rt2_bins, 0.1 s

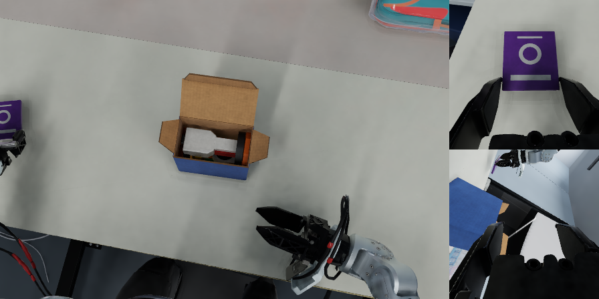R 210 -60 131, 7 99 10, -53 -5 85, 58. L 236 419 40, 62 28 -73, 39 -92 -2, 62. Camera 115 -26 899, 24 7 -97, 28 -96 0

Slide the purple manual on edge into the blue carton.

0 128 128 128 128 128 128 74 128 128 128 128 128 128 98
